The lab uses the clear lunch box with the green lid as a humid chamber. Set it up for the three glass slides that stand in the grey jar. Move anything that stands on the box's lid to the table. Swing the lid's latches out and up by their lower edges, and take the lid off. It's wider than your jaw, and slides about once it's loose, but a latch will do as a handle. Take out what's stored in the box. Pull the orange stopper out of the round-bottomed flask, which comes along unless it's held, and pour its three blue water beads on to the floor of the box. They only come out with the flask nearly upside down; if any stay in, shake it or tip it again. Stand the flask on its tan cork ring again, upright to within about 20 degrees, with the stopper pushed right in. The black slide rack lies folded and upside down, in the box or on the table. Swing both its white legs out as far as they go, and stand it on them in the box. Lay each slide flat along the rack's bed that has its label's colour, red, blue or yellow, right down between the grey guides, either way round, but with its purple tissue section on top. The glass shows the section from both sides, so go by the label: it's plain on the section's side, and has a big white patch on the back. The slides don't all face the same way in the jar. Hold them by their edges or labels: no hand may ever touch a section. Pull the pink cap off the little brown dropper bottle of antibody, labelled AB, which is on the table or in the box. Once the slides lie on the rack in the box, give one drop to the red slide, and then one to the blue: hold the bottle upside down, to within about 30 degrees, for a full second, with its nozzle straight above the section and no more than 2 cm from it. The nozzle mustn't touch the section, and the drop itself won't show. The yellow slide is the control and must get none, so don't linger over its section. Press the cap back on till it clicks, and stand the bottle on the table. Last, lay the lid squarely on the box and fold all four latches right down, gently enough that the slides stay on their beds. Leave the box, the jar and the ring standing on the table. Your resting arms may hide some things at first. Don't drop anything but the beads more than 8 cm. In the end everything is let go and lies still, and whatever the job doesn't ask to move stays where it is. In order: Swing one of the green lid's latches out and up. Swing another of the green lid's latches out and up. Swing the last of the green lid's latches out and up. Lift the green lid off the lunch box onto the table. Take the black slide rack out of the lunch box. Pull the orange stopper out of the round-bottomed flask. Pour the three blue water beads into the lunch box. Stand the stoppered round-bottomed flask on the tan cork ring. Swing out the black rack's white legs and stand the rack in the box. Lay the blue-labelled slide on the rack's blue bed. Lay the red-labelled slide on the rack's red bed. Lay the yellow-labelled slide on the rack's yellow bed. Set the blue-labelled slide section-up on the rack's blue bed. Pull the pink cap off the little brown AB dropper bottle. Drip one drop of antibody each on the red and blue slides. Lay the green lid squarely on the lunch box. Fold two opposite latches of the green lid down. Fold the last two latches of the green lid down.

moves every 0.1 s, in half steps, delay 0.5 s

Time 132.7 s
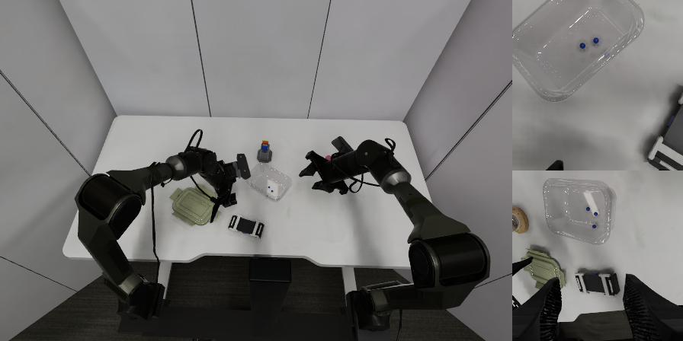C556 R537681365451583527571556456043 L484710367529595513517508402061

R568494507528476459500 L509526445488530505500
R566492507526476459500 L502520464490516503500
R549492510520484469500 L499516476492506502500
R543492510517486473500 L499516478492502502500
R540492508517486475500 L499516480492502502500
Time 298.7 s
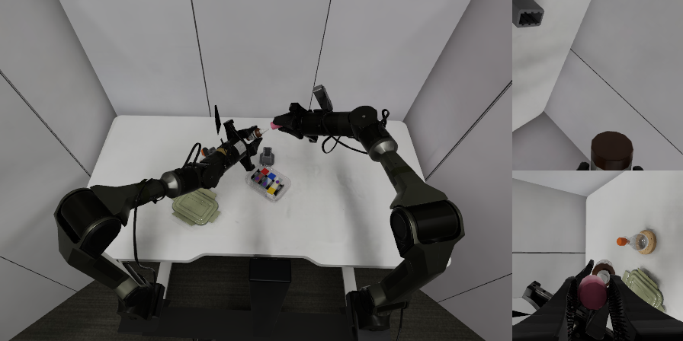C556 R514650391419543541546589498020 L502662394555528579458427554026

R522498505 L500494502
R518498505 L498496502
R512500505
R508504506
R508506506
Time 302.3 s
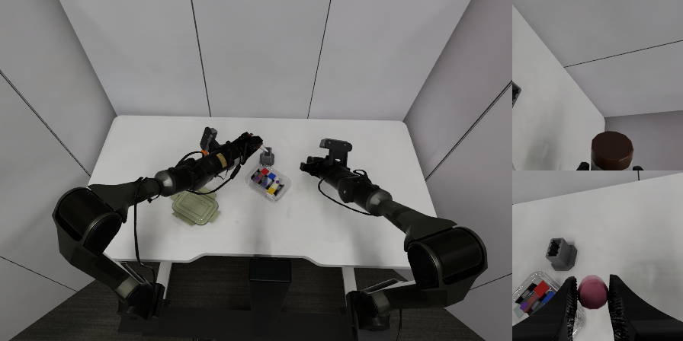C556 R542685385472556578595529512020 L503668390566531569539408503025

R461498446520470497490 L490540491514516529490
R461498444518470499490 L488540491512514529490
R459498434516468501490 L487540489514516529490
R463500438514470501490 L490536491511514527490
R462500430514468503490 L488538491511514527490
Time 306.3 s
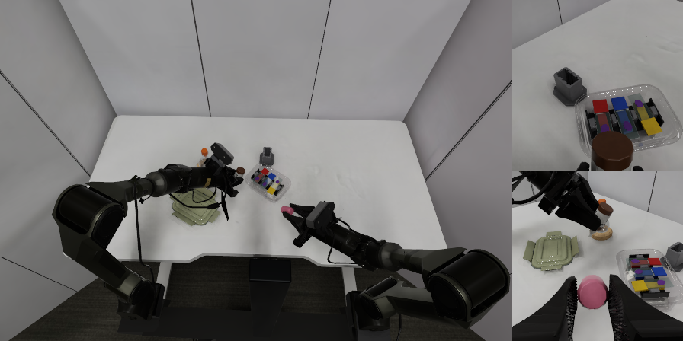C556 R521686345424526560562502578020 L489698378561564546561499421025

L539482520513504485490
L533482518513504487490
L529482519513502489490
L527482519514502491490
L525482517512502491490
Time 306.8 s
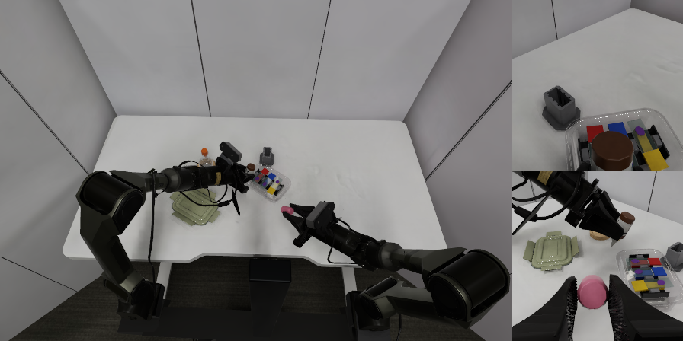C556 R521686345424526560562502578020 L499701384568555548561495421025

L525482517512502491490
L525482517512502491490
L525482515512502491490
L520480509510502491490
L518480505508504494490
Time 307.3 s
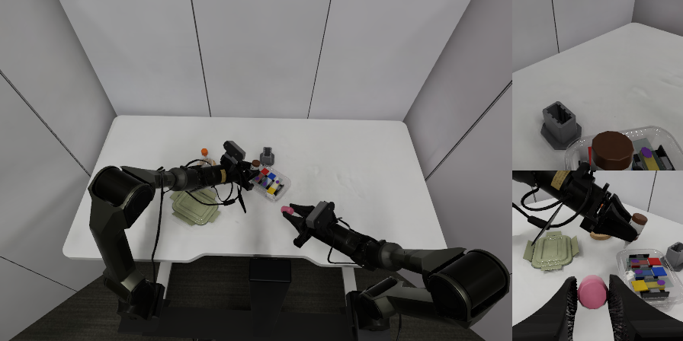C556 R521686345424526560562502578020 L502702388570550552561496421025

L516478503508504494490
L516480501508504496490
L514482501508504496490
L514482501506504496490
L512484501506504496490
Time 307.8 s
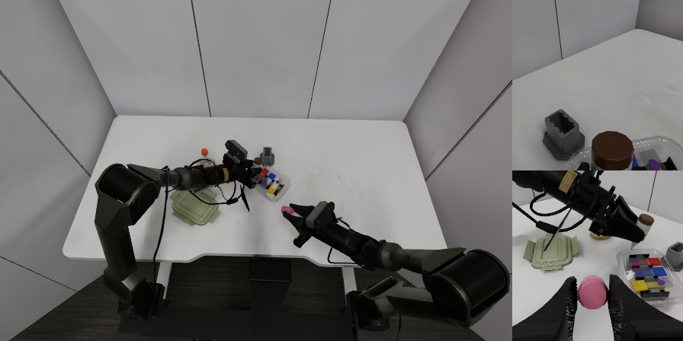C556 R521686345424526560562502578020 L504702391570547554563497422025

L508490500
L504494500
hold
hold
hold
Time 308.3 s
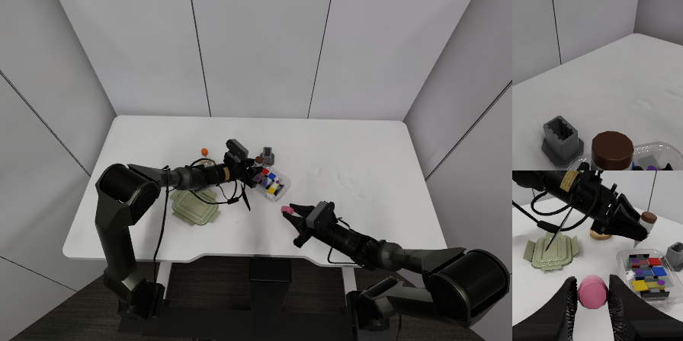C556 R521686345424526560562502578020 L505700391571545554562498421025

hold
L500514500
L500528500
L500538500
L498542500
L496530500
L496518498
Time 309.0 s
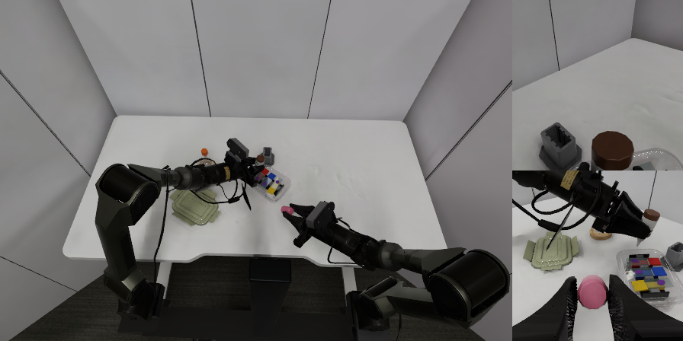C556 R521686345424526560562502578020 L506699391572543554561498421025

L494508498
L494506498
L494506498
L494506498
L494506498
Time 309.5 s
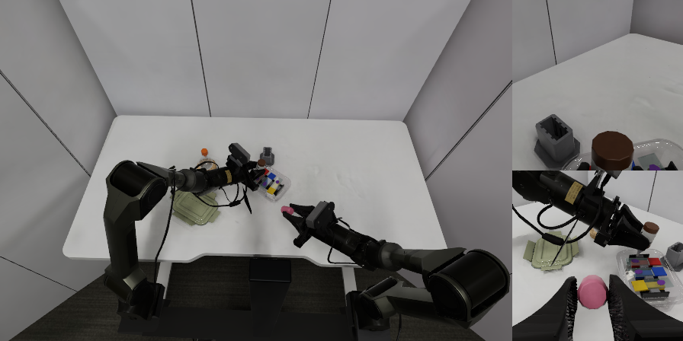C556 R521686345424526560562502578020 L507705392573543554560499420025

L496504498
hold
hold
hold
hold
L500478500
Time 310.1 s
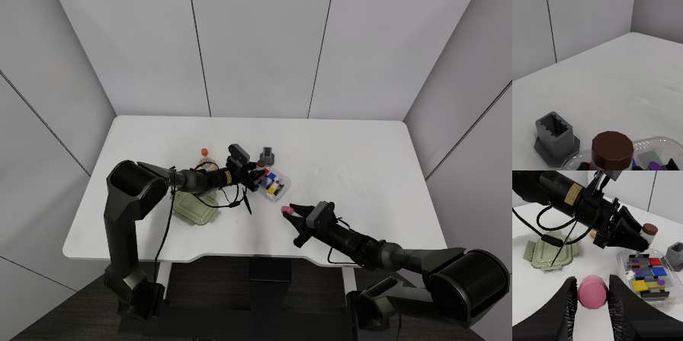C556 R521686345424526560562502578020 L506706391572543554560498420025

L502458500
L519456485498500500490
L539464470
L542488468
L535508478
L518522491
L510536495
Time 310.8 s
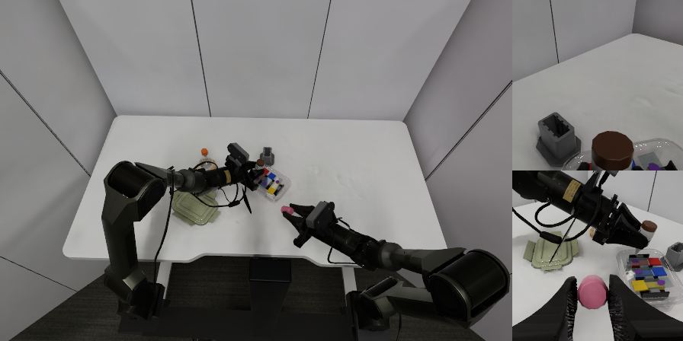C556 R521686345424526560562502578020 L506704391572543554561498421025

L506526496
L506512496
L506502494
L506500494
L506500496
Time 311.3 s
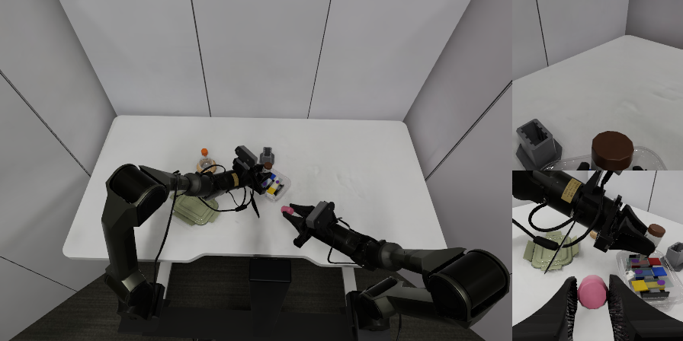C556 R521686345424526560562502578020 L512703387572544554561498421025

L504500496
L504500498
hold
hold
hold
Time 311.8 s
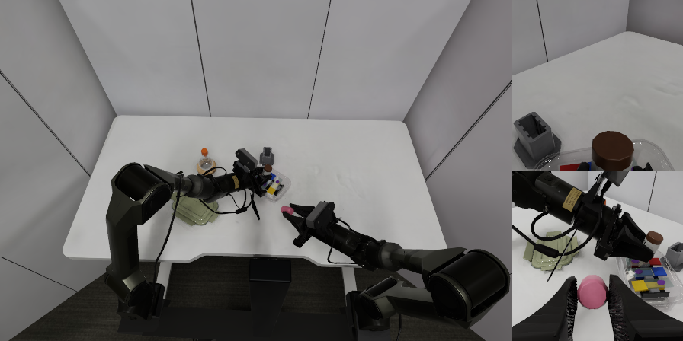C556 R521686345424526560562502578020 L512706387572544554561498421025

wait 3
L500486500
L500472500
L500462500
L500452502
L502464500
L500478500
L500486500
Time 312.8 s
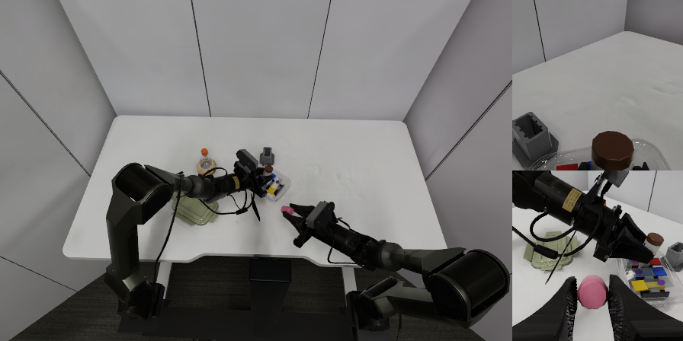C556 R521686345424526560562502578020 L512706386572544554561497421025

L500488500
L500488502
L500488502
L500490502
L500494500
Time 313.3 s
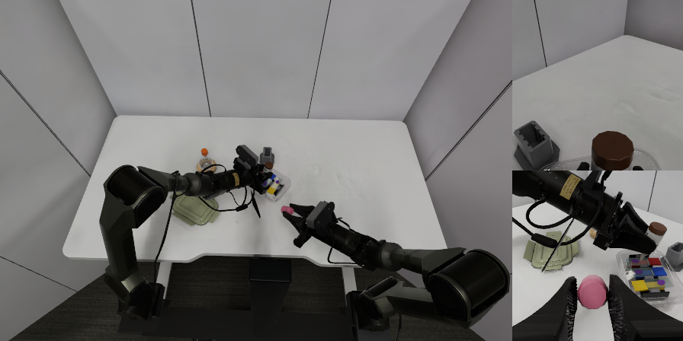C556 R521686345424526560562502578020 L512701386572544554561497421025

hold
hold
hold
hold
R510498530496512498490 L498490504494492492490
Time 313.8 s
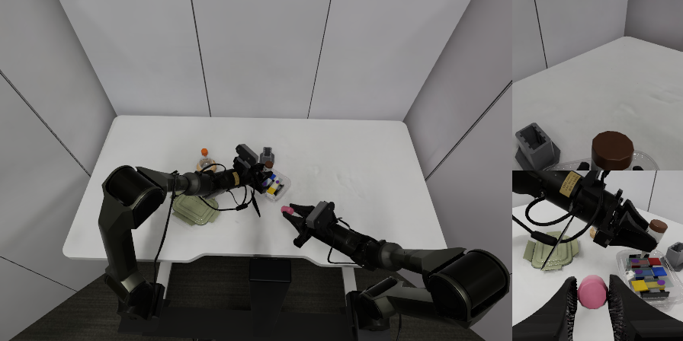C556 R521686345424526560562502578020 L512700386572544554561498421025

R519494559494524496490 L498480508485484485490
R517494557494522496490 L498482508485484485490
R523490567492526498490 L497482510483482481490
R528490575490530501490 L495480510483480479490
R528490575490530501490 L497480510483482479490
R532488578488534503490 L497478510481480477490
R536488582486538503490 L495476512479478475490
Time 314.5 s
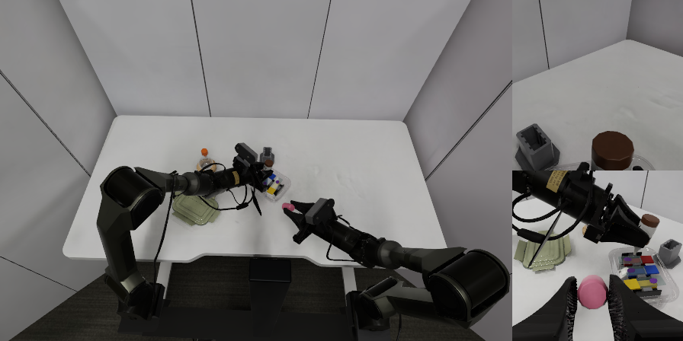C556 R522686349428528563567502575020 L512698387571543555564493423025

R531488566486530503490 L495480510481482479490
R534488568484532505490 L495478510479480477490
R536486570480534507490 L495476510477478473490
R538484574475538513490 L493472512474474469490
R538482572473540517490 L493470512472474465490
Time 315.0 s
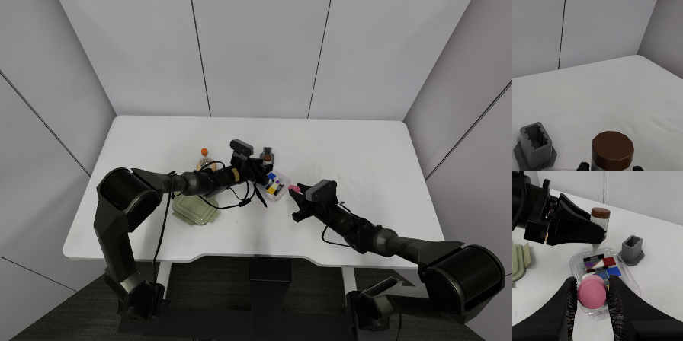C556 R527685363442533574580507560020 L512694388570540559570476433025

R531482562471538520490 L491470510472474465490
R525482557469534522490 L491472510472474465490
R516480547467530526490 L493472510474476465490
R508480540467526528490 L492472508474476465490
R496474532468522532490 L492472508474476465490
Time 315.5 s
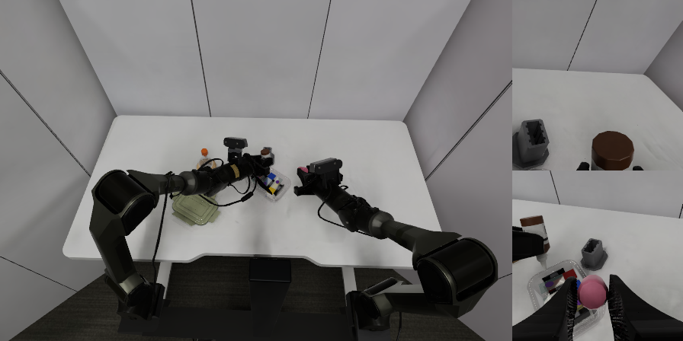C556 R535683377459541581591517538020 L511689390568538563573455449025

R487470529468518534490 L490472507472478465490
R477464523466516538490 L490474507472478463490
R469458518468512540490 L490474507472478463490
R461452512468506542490 L492474506474478463490
R452446508470500544490 L490474507474478463490
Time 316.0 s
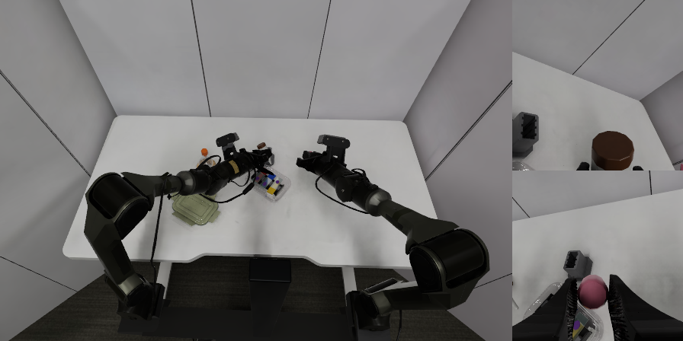C556 R539679388470553579592537510020 L510683392565534568567431472025

R446436503472494543490 L490476505474480463490
R442430497474490543490 L490476505474480463490
R439424491478486541490 L492478502474482465490
R441420487482484539490 L492478502474482465490
R455438488488486531490 L494484502481486475490
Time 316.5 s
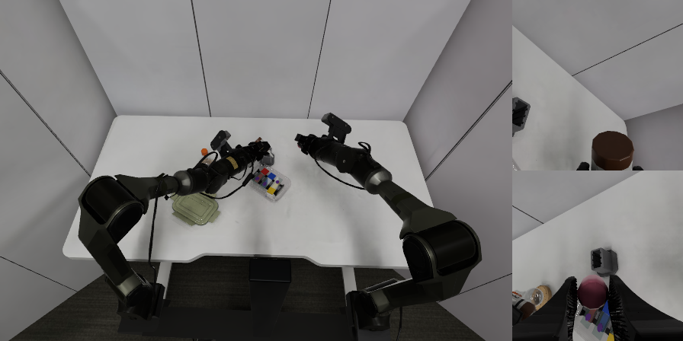C556 R534672392463561570580560490020 L508677394562532572550414495025

R457442488489486527490 L494484502483486473490
R457448488491486524490 L494484500483486473490
R461456490495486518490 L494486500485490477490
R468472492497490514490 L494484500483488473490
R470486496498494508490 L492484500478486469490
